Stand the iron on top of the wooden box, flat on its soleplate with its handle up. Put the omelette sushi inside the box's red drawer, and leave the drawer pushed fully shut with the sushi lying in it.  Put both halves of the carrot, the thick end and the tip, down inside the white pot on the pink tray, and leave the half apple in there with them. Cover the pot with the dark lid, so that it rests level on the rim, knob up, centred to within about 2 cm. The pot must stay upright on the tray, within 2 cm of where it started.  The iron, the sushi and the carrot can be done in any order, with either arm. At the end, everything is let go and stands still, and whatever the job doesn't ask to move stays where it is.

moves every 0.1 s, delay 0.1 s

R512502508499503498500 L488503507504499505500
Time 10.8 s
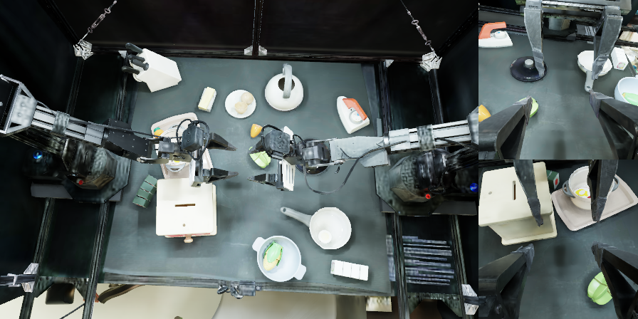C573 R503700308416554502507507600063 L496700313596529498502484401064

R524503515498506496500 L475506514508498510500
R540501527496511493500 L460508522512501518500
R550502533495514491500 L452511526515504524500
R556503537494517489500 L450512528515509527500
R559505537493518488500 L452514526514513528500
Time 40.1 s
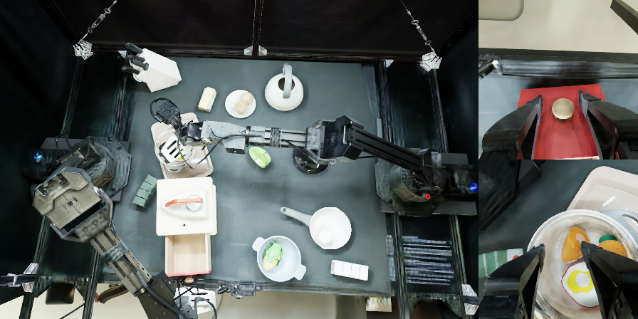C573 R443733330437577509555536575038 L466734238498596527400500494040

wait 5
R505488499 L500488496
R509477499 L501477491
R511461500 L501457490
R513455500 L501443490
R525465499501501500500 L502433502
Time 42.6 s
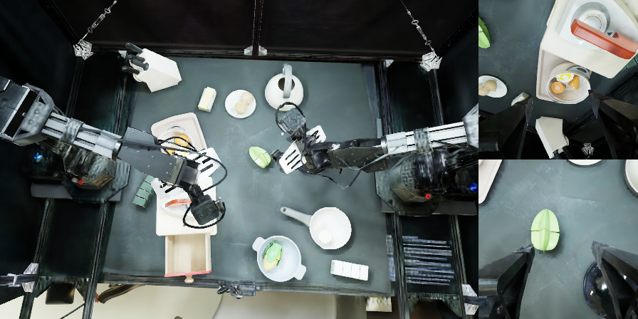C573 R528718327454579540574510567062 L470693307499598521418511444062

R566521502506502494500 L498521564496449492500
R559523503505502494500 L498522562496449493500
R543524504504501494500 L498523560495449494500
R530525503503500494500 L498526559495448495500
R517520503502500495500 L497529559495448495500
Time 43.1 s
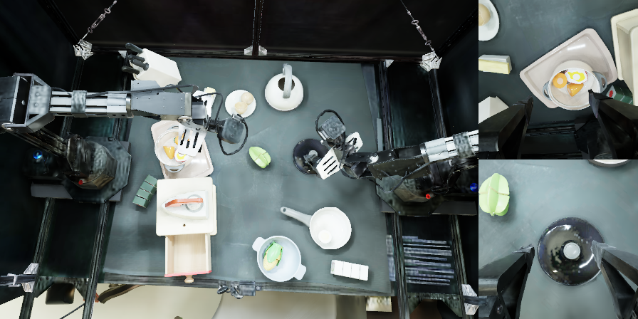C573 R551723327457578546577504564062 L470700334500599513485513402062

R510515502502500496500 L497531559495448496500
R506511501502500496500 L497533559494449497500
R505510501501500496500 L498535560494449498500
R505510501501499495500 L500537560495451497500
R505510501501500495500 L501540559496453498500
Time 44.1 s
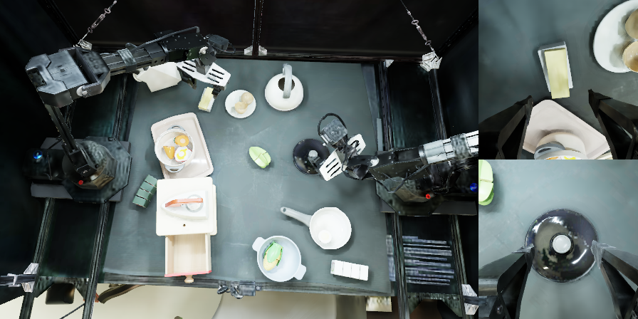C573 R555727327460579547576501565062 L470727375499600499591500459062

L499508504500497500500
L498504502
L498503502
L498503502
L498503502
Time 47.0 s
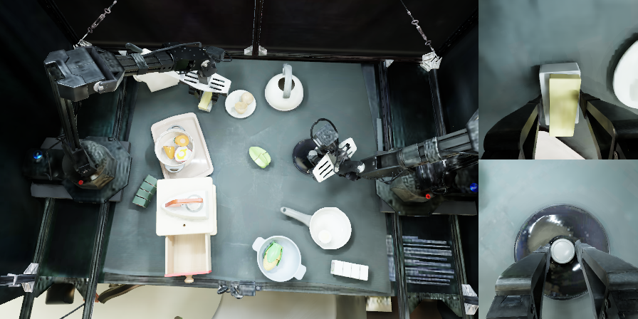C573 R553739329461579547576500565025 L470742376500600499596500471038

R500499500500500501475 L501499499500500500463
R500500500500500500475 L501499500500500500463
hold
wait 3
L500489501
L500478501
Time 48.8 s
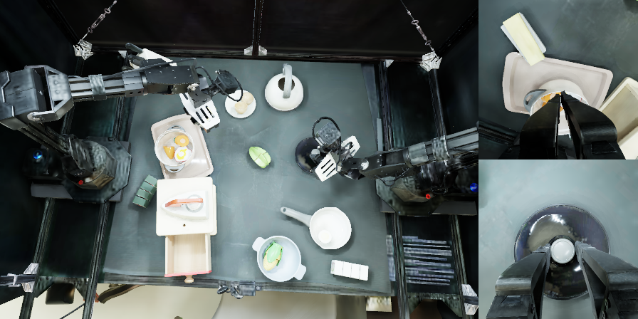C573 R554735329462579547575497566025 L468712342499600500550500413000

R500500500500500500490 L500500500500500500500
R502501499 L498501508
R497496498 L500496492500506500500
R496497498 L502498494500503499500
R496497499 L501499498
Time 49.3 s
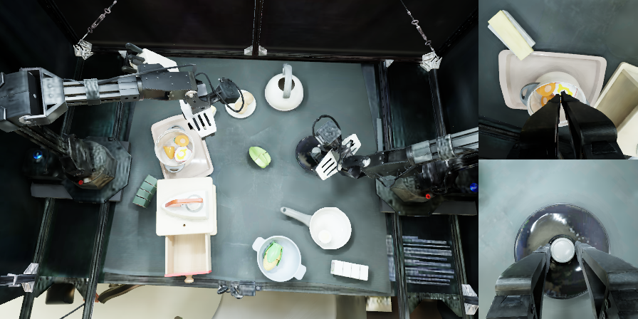C573 R555734329463580547575496566025 L468710340499600500545500411000

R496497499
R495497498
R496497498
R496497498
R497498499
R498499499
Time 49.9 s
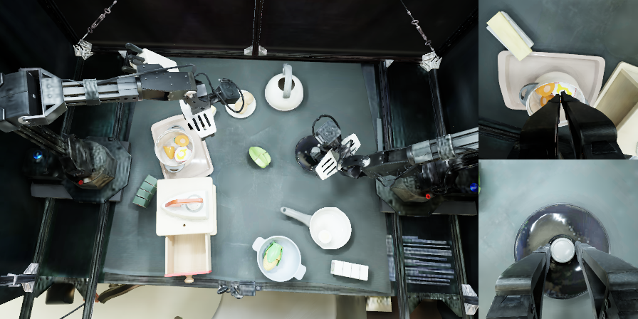C573 R554733329462580547575497566025 L468710339499600500544500410000

hold
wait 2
L500507512500494501540
L501514525500488501540
L503526542500475501540
L504534554500464500534
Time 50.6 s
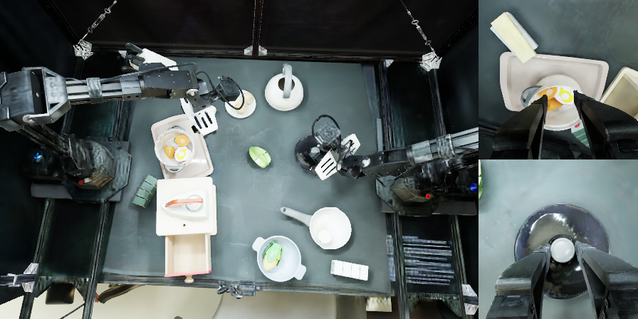C573 R554733329462580547575497566025 L468713343499600499551500414036

L504536551501465500521
L506534544501471500509
L506528529501482500500
L505523518501489499500
L504513511501494499500
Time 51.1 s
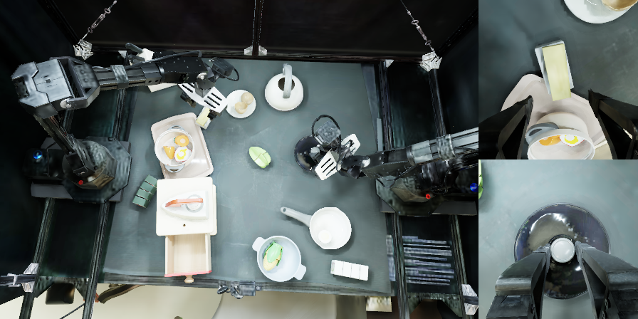C573 R554733329462579547575497566025 L469728359498600499581501442062

L502506507501497499500
L499502505
L499501504
L498501504
L498501504
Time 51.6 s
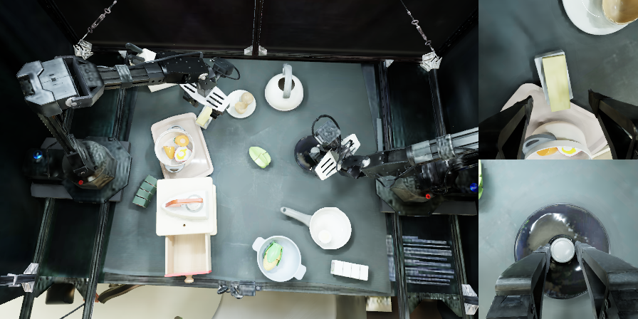C573 R554733329462579547575497566025 L470730360499600500583500444062

L498501503
L499501502
hold
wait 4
L500509502494492504492
L500517503489485507492
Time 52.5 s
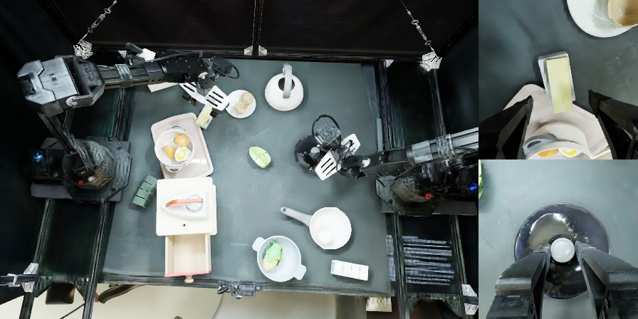C573 R554733329462579547575497566025 L470731361498600499584501446061

L501523503490487506495
L502524502495493502500
L503518500
L504513498
L501507497
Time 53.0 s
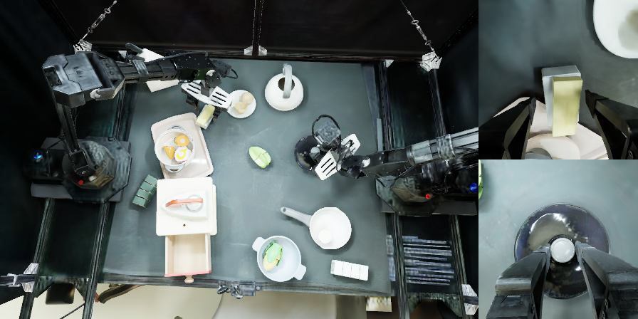C573 R554733329462579547575497566025 L469740362493599489590502457055

L500503497
L500501497
L500500496
L500500496
L500500497
L500500497500500501460
L501499498500500500460
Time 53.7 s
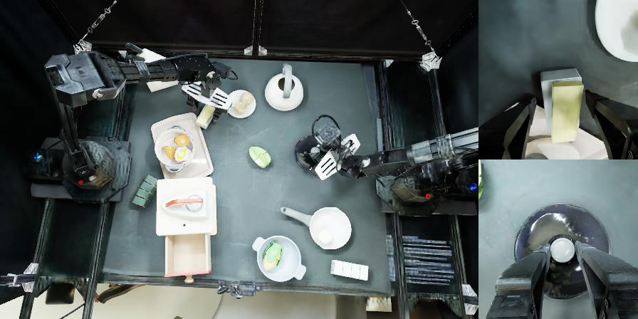C573 R554733329462579547575497566025 L469741362493599489591502458049

L501499499500501500460
L501500499500501500462
L501500499500501500462
L501500499500500500462
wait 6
L500490499
L500479499
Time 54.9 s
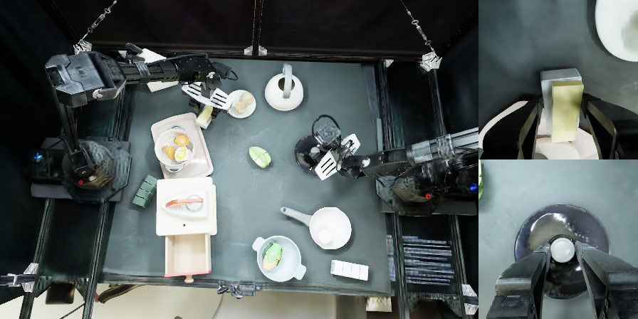C573 R554733329462579547575497566025 L469741361492599489590502457039

L501462498500507498490
L503449499501513496490
L503442492501519495490
L502440484501523495490
L502443475501527494490
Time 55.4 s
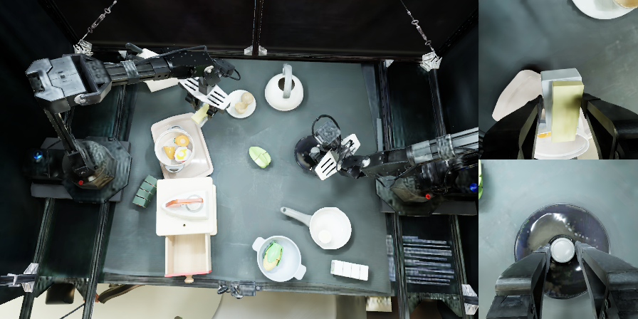C573 R554733329462579547575497566025 L469726356491599488581501441039

L501447470501529494490
R497492501500499500490 L501452464501531494490
R492482500500498500490 L500455461501532494490
R477475500499496500490 L500459458500533494490
R465472501498496500490 L500462457500535495490
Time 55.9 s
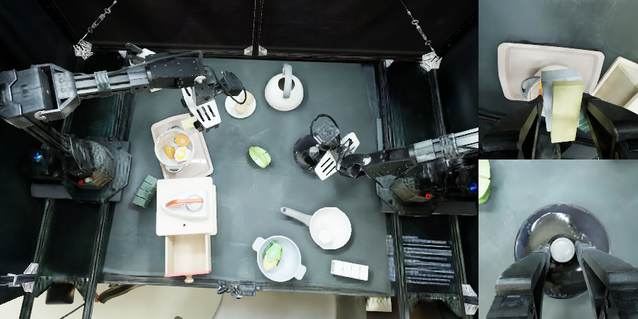C573 R551730329461580546572496569025 L468707340492599491543496410039

R454474501498495500490 L500466454500536495490
R448478501498494500490 L501468452500536494490
R443483501498492500490 L501472450500537494490
R441485501497491500490 L501475449500537494490
R439486501497491501490 L500479448501537495490
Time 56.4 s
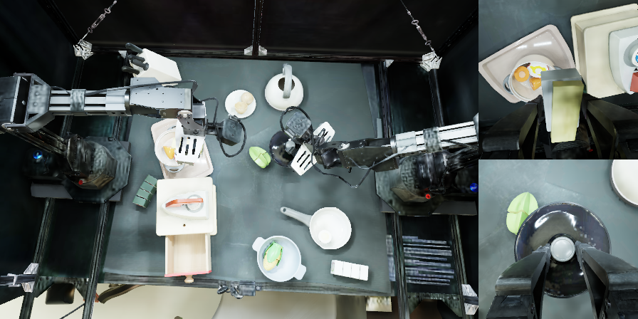C573 R531720329457581540563496578025 L467695317493600494486493401039

R439488500497491502490 L500481447501537495490
R438488500498490502490 L501485447501537496490
R438489501498490502490 L502487446500537496490
R438489501498490503490 L502493446500535496490
R439489502498490503490 L502497445500534497490
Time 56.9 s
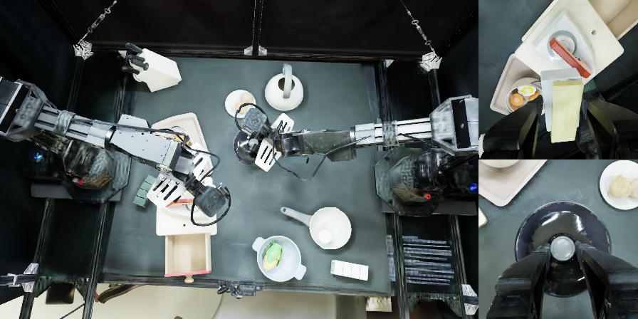C573 R505716329451582530548497588025 L465689292495600498433495426039

R438489502498491503490 L503504445500533497490
R437489502498491504490 L504508444500532497490
R437489502499491504490 L504516447500529497490
R437487502499492505490 L503523449500527498490
R438489503499493505490 L505531457500524498490
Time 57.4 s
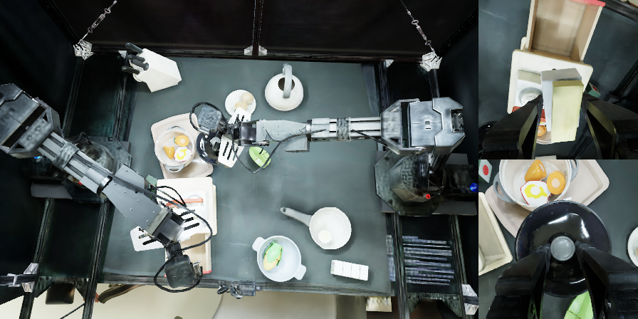C573 R478714329446581521532498595025 L463694267497600501405497469039

R438489503499493505490 L506537465500522498490
R442491504499494504490 L506537477500514498490
R445491504499496504490 L504537488500506499490
R459494503499498504490 L504528497
R472496504499500504490 L505520501
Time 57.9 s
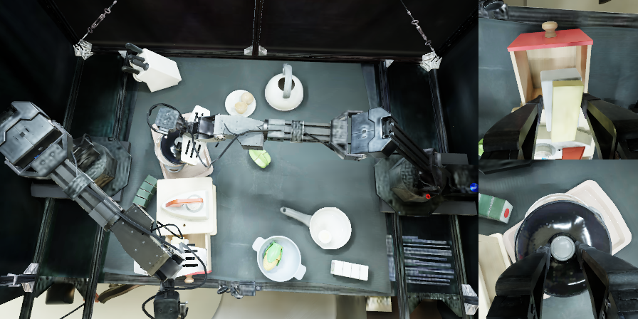C573 R454717329443581514522498598025 L463708253498600501400499494039

R484491504500500504490 L504510503
R492487504500500504490 L504505503
R495482503500501504490 L504502503
R496482504500501504490 L504502504
R496483503500500504490 L504502504
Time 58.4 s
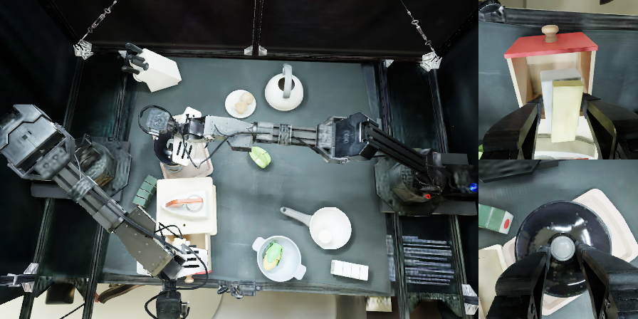C573 R450719330443581514522499598025 L463712253499600501400499494039

R496483503500500504490 L504501503
R497483504500501504490 L503501503
R498486504500501503490 L503501503
R498487502 L502500503
R499488502 L501500502
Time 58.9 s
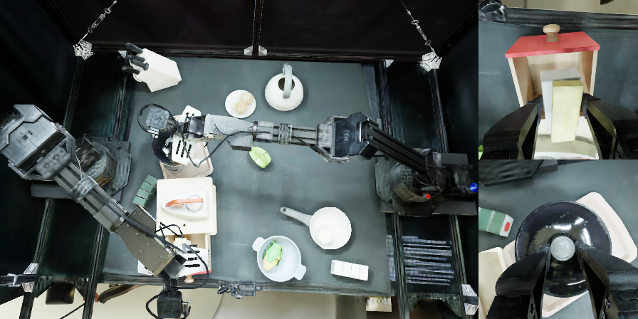C573 R449718330441580514522499598025 L463712253499600501400499494039

R499490501
R499494500
R500498499
hold
hold
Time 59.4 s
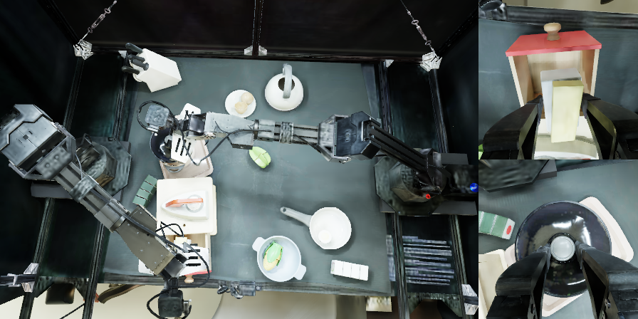C573 R449715331440579514522499598025 L463712254499600501400499494039

hold
R500502499
R500502499
R500502499
R500502499
R501502500
R500502499
R502507499 L502510499500499499490
R503512498 L504521498
R503517499 L503532499
R502516499 L501538499
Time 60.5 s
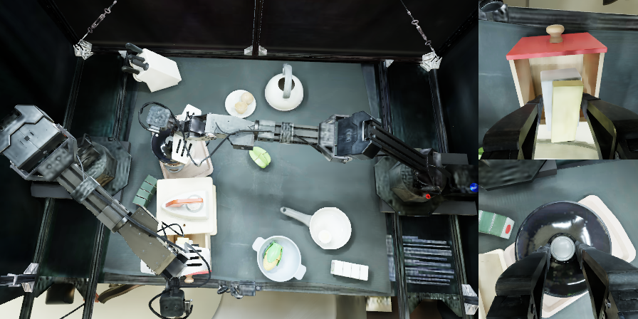C573 R449718331440579514522500597025 L464716254500600501400500494039

R501514499 L500540500
R501512499 L500540501
R501511499 L500535501
R502511499 L500531500
R502508499 L500522500
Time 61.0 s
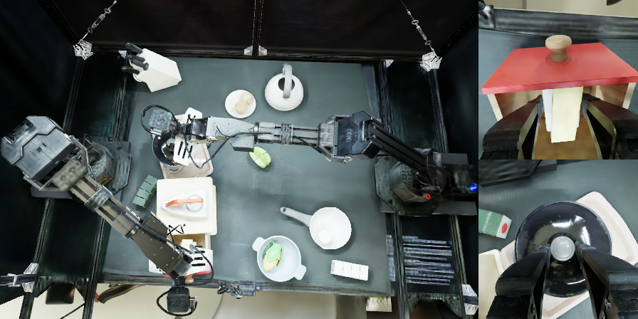C573 R449721331439578514523500597025 L464732253500600501400500494039

R502508499 L500515501
R501506499 L500508501
R501505499 L500505501
R502506499 L499503501
R501505499 L499503501
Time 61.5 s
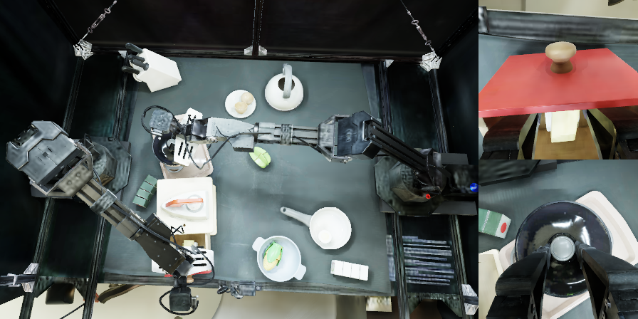C573 R449722331439578514523500597025 L465736253500600501400500494039

R501505499500499499517 L499503501500499500514
R501504500500499499517 L499503501500499500507
R501504499500499499515 L500502500500499500506
R501504500
R501504500
R501504500
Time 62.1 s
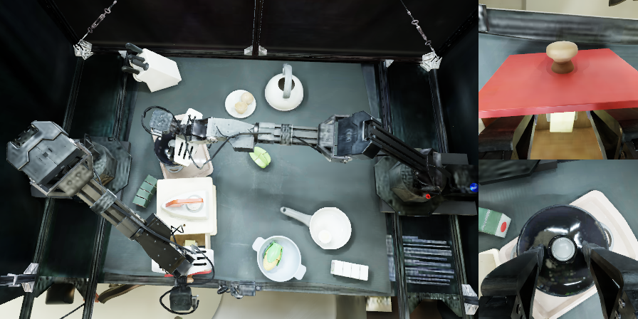C573 R449722330439578514522500598041 L465737253500600501400500493046

R501504500
R500503500
R500503500
hold
hold
hold
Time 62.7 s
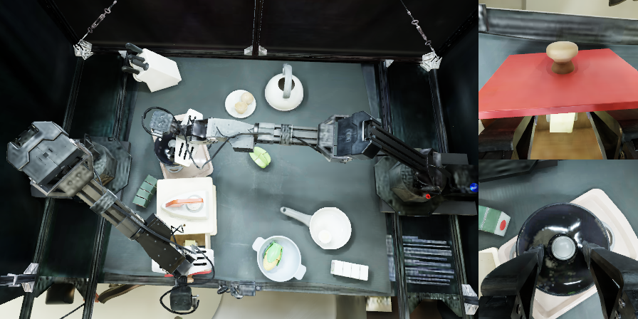C573 R449723330440579514522499598041 L465737253500600501400500493046

hold
R499498501
R499498501
hold
R503487500 L500489500
R506476499 L500478500
R512466499 L500459499
R517457499 L502443496
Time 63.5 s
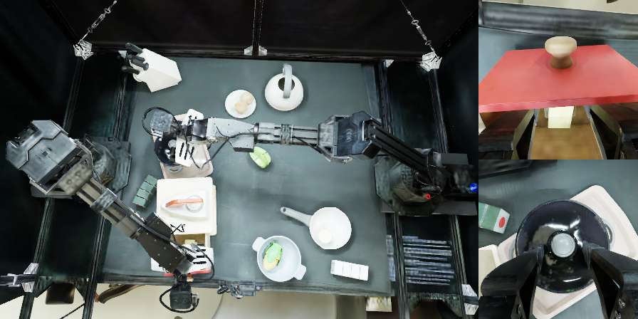C573 R451722330441580514522499598041 L464734255498600503400499492046

R535456497500500502521 L504441488501501498500
R551459494500500501521 L504447482503501498500
R555464494500500502513 L504464466511501499500
R554470495 L504477454518502500500
R543481495 L503494450522503502500
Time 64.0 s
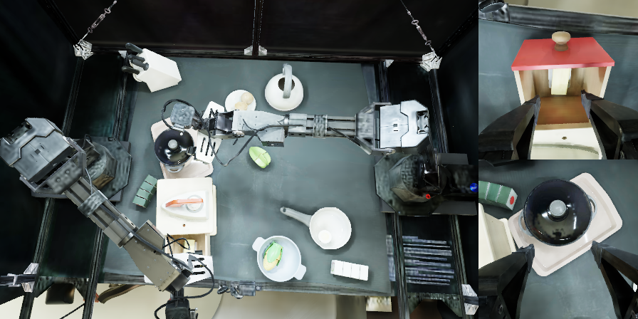C573 R467708328441579513521499598061 L465716249498599512400499490046

R533486497 L502502453522503501500
R519492498 L502502470514501500500
R510496499 L501497485505501499500
R505498500 L503491493
R503498500 L504491496
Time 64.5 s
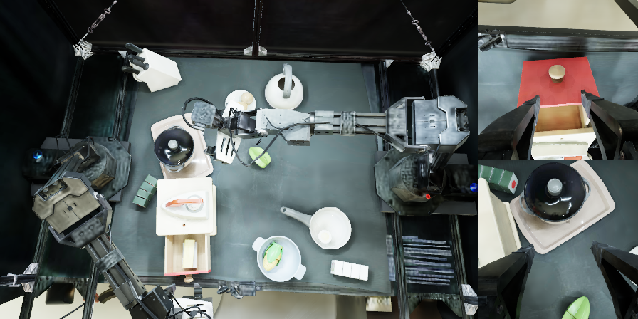C573 R477704327440579513521499598062 L465719236496593535400498493046

R503497499 L503492497
R502498500 L503492497
L502493498
L501495499
L501496499
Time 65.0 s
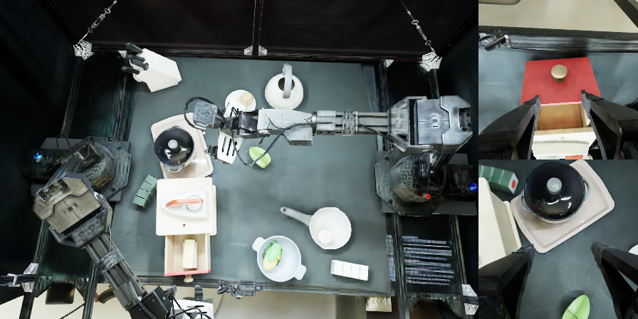C573 R478703327440579514522500598062 L466718235497594535400499493046

L501496499
L500497499
L500497500
L500498500
hold
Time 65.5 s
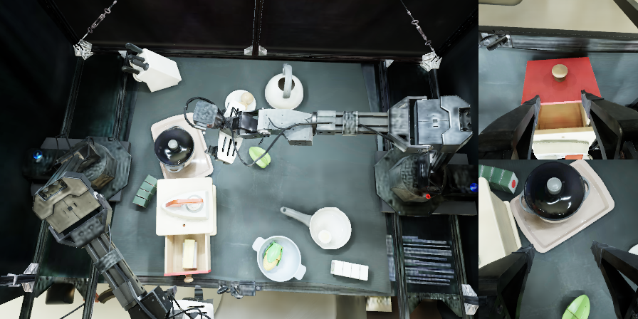C573 R478703327440579514522500598062 L466717235497594534400500493046

hold
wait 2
L499510504
L499521507
L498530513
L498534517
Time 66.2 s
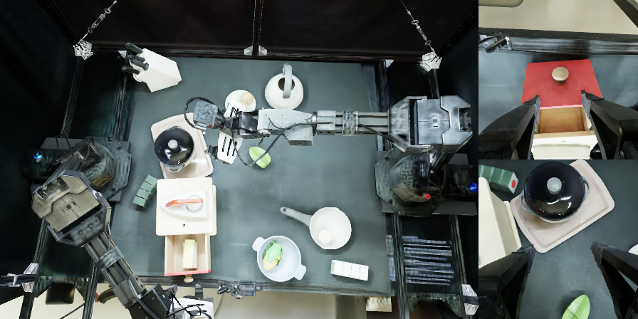C573 R478703327440579514522500598062 L466720236498594533400500494046

L497525526503499500500
L496515534505499501500
L496507540506499501500
L496505542507500501500
L496503543506500501500
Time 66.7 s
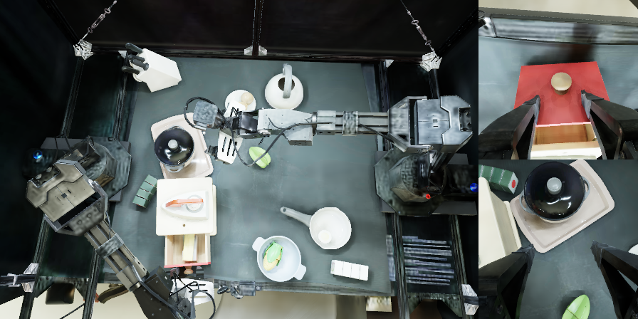C573 R478703327440579514522500598062 L465727248498593537400500493046

L495503543505500501500
L495504540503500501500
L495505538
L496505528
L496505521
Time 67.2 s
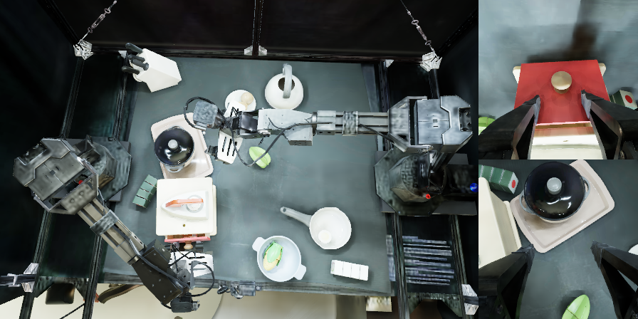C573 R478703327440579514522500598062 L464727263498591540400501493046

L497505512
L497505507
L497506505
L498506504
L498505504
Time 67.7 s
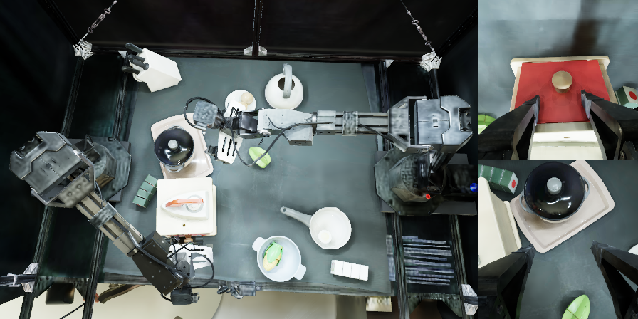C573 R478703327440579514522500598062 L464727266498592540400501493046

L498505504
L498504503
L499504503
L499503502
L500502502
L500501501
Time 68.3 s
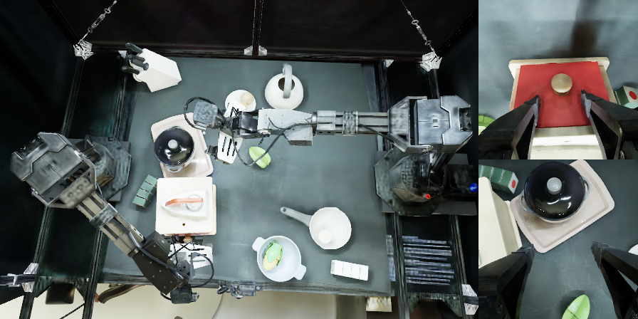C573 R478703327440579514522500598062 L463728267498591541400500493046

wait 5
L501495489
L502490479
L504477468
L504466460
L502463462497501498517
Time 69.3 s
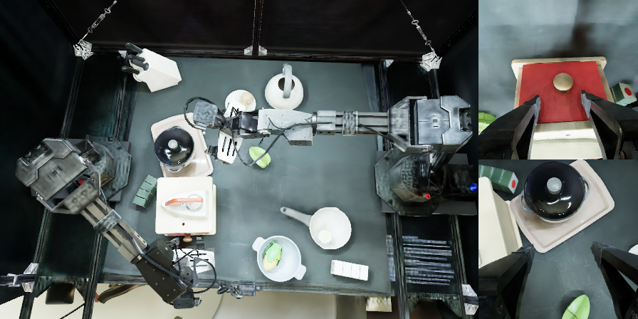C573 R478703327440579514522500598062 L464724263495590544400498492046

L501465468497501498517
L501477478497501498511
L500487484497501498500
L500494488497502498500
L500495488497502498500
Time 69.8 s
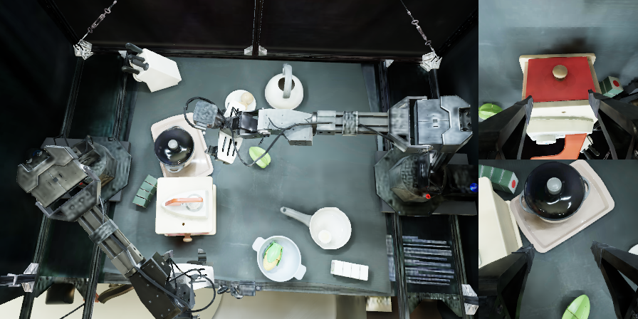C573 R478703327440579514522500598062 L465715257495590544400498492062

L500495489497502498500
L500495489497501498500
L499496491
L500497494
L500498497
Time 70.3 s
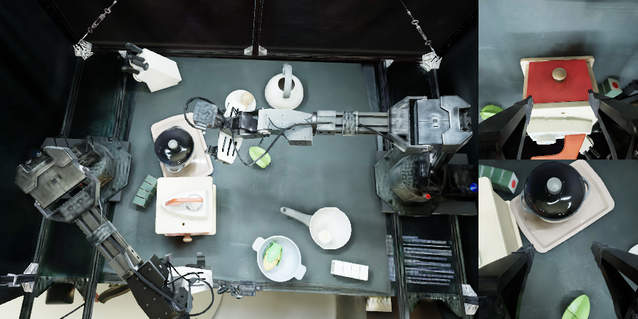C573 R478703327440579514522500598062 L464715254496590543400499493062

hold
hold
hold
hold
hold
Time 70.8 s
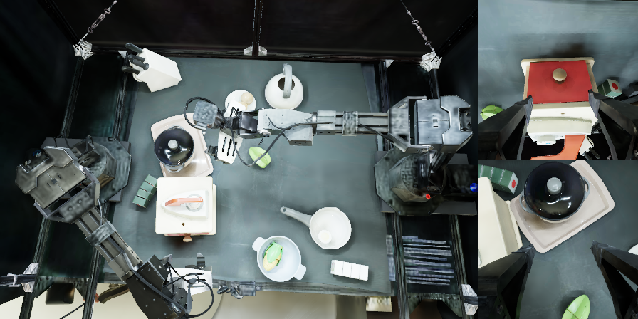C573 R478703327440579514522500598062 L464715254496591542400499493062

hold
hold
hold
hold
hold
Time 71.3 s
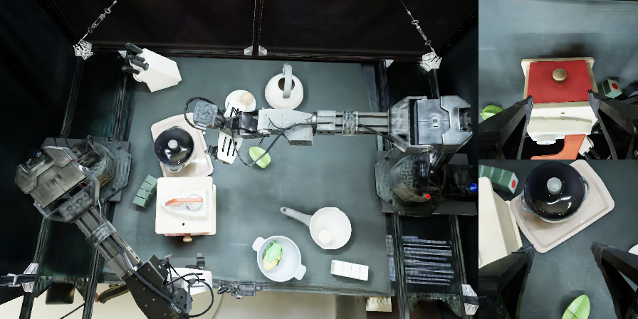C573 R478703327440579514522500598062 L464714254497591542400500493062

hold
hold
hold
hold
hold
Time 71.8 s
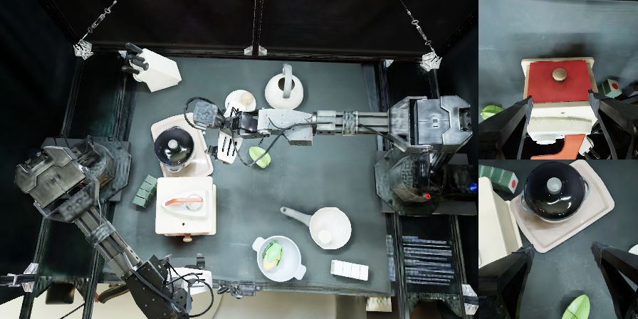C573 R478703327440579514522500598062 L464714254497591542400500493062

done
